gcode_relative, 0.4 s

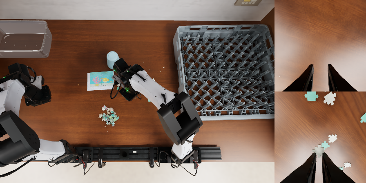R 283 -26 56, 1 4 -100, 73 -68 -3, 12. L 245 378 71, 0 1 -100, 35 -94 -1, 24. Camera 32 -45 885, 30 -1 -95, 0 -100 1

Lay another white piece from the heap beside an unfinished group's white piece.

T1 G91 G1 X15.9 Y-27.3 Z-5.1 A2.0 B0.2 C3.3 S8.0
T2 G91 G1 X0.0 Y0.0 Z0.0 A0.0 B0.0 C0.0 S23.4
